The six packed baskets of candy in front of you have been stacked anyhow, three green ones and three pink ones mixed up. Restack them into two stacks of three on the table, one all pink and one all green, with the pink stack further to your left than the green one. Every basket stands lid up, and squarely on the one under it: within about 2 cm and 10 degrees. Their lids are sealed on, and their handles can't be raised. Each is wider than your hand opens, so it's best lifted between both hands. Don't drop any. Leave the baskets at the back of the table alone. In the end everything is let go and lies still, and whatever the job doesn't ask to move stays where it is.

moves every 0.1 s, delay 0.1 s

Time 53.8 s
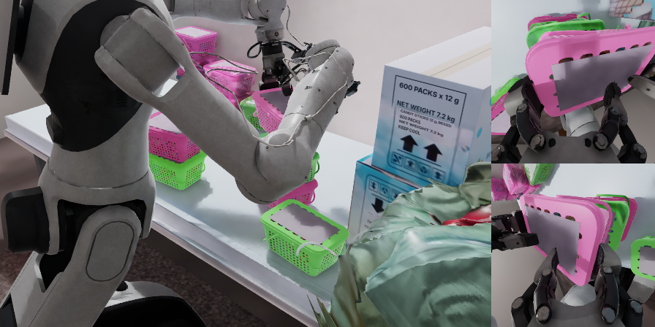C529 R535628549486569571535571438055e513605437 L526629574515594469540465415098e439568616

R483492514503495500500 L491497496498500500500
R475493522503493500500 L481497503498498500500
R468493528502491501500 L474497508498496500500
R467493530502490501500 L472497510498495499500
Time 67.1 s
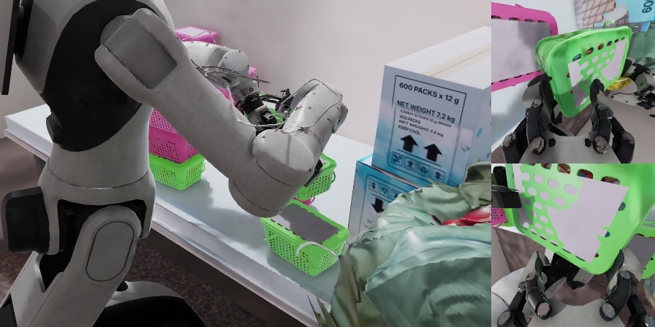C529 R530654517485585551571545446103e511594414 L525655548552571453535432435055e419598610

R500498481501496501500 L502490464497500498500
R500498482501496501500 L502491464497500498500
R500498476502494501500 L504492459498498498500
R504500468501495501500 L503491449497498498500
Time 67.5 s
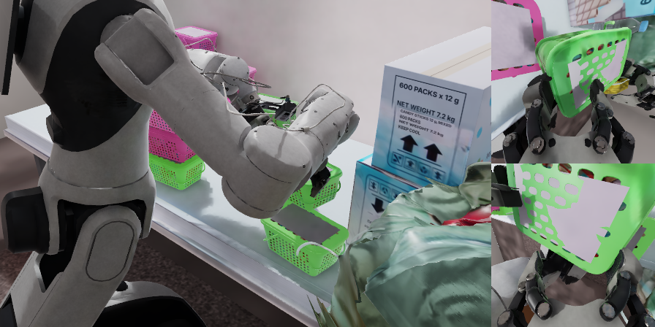C529 R532654506482585551574545451103e508589407 L526656536554571456538432437055e422603604

R501499482501497501500 L502491463497500498500
R500501482501497501500 L502493464497500498500
R500502477502494501500 L504495461498498498500
R501503479501496501500 L502495461497499498500
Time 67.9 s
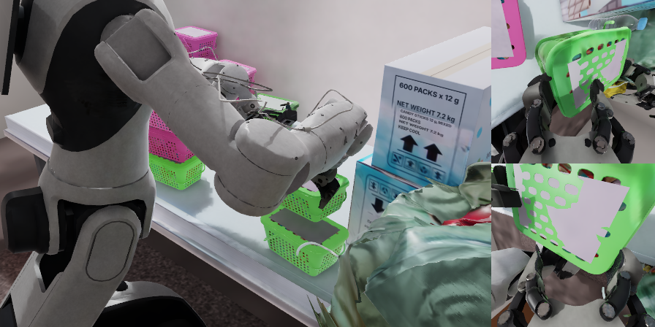C529 R534655497480585550576545454103e506584402 L527656527556571458541432439056e424607598

R499506486501497501500 L502499468497500498500
R498509488502496501500 L503504472498499499500
R496511494502497501500 L502505478
R495511501 L501504485497501498500
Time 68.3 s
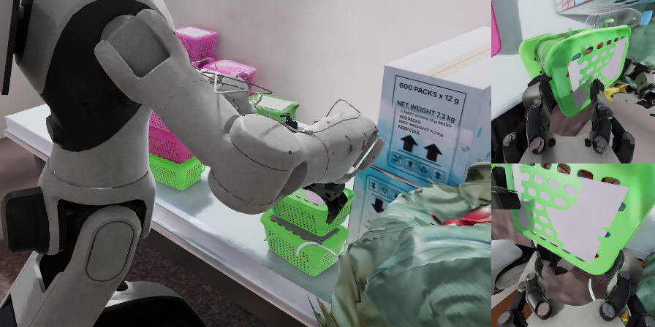C529 R537659486478585548579545457103e504581398 L528660515558571460543432441056e426612590

R496506503 L500500494498501498500
R498503502 L496498498
R501501498 L491498503
R504500494 L488498507
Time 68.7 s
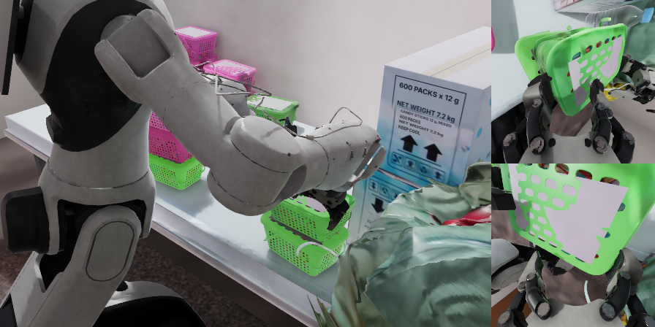C529 R537662485477584549579545459103e504581399 L527661515559570459542430441055e425613589

R509499490 L488499510
R511499488e498502499 L489498512
R508488493e497498497 L494488508
R503479498 L498478503
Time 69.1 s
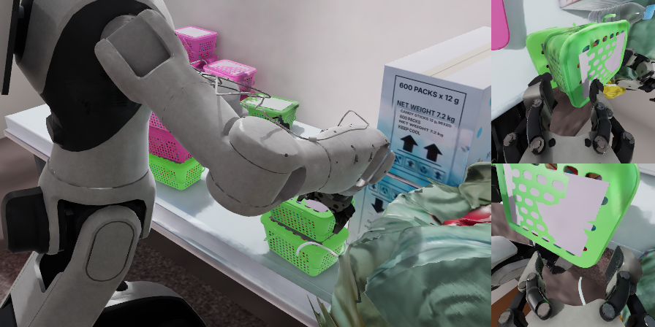C529 R540661482477584550579546459102e504581398 L523661518558570458542430441054e421612593

R501471500 L501468500
R502467499 L501465500
R502478500 L502477500
R502492500 L501490500
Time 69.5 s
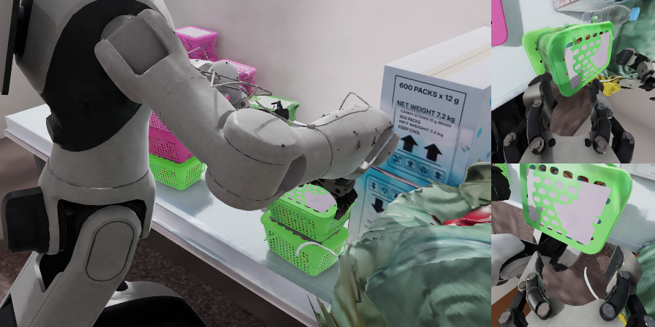C529 R540651482476583550579547459102e503578396 L522650518558570458541430442054e422611595

hold
hold
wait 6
R499491507 L495491504501502499500
R497482514499500501500 L490483509503504499500
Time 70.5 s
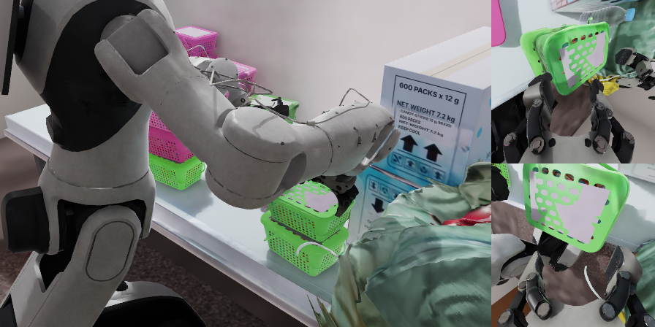C529 R540649482477584549579546459102e503577397 L522648519558569458541430441054e422610596

R495480526500499502493 L484482514506506498512
R494483533501499502493 L480484517507507497512
R493485535 L478488517507507498507
R493486535500499501493 L479490519506507499512
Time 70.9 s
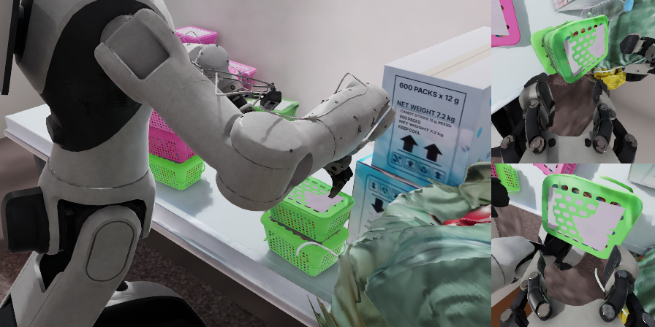C529 R538642491474584548577548458095e507581401 L515642524556571458534434433064e419604604

R492488536500499502493 L479491522506507499512
R492489537500499502500 L480492524507506498508
R496493522e512500514 L488495514504503499500
R496493523501499501494e512497514 L489495515503503500507
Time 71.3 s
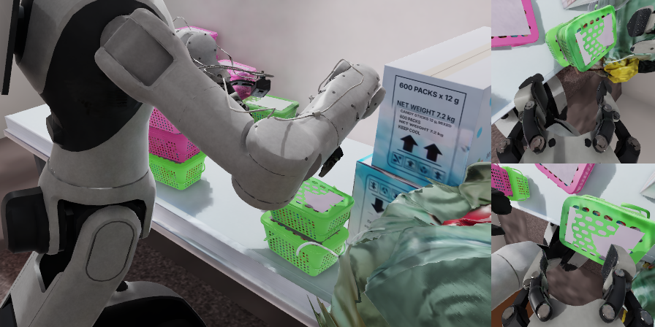C529 R535638505471583547576550458089e512587410 L507639533554574460527440425076e413595613

R496492528499499502494 L486493522503505500506e487474519
R492490536 L485491530505505500500e483470521
R495494523 L491495519504502500500
R495494522500499501495e511494515 L492494517502502500505
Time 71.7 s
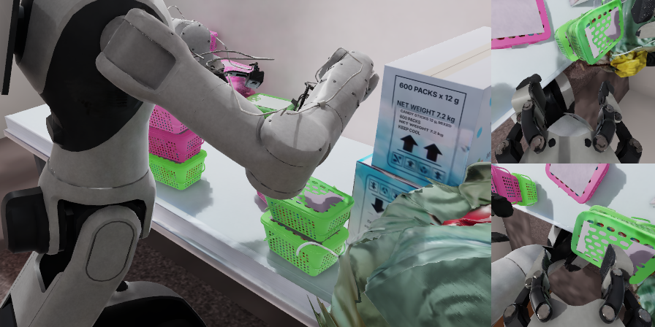C529 R533635514469583547575551458083e516588417 L502636541551576460523443421082e409588619

R493493528499500503495e514493522 L487492523502503501505
R492490536 L487491531503502501500
R496494522 L492494518
R494494521500499501500 L491494518502501500500
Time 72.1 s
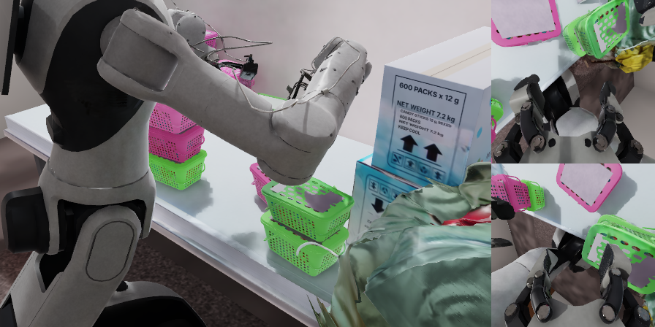C529 R530632526467582546574553459079e521586427 L497633550549578461521446419086e401580623

R492493528499500502500e511491524 L485492523502502501500
R487490535499499502500e513489530 L484490530502501502500
R494494521 L491494518
R491494521500499501492 L489494517501500501500
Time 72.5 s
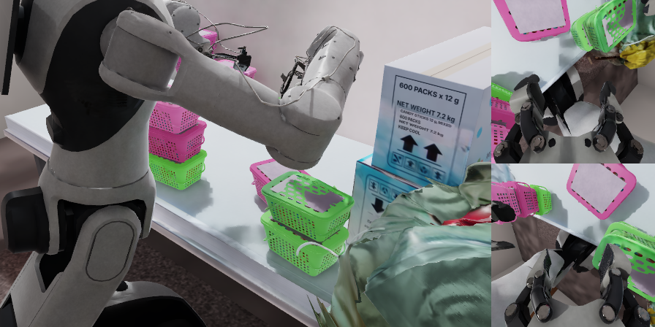C529 R526629536465582545573554458079e525584436 L491630559546580461521448417086e393572625

R487493526499499502492 L481492521501501502500
R482490532499499503495e508489528 L479491528502500502500
R489494520e507486516 L487494517
R490495517 L485494515500500502500
